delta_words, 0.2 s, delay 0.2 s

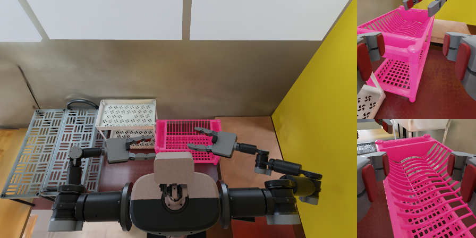R 93 1160 604, -86 34 38, 40 1 91, 106. L -158 1165 542, 91 32 25, 26 0 -96, 106. Camera 1473, 0 84 54, 100 0 0

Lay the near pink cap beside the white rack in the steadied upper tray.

R left 5 down 13 near 4 ccw 1 open 1 L right 8 down 1 away 3 tipaway 0
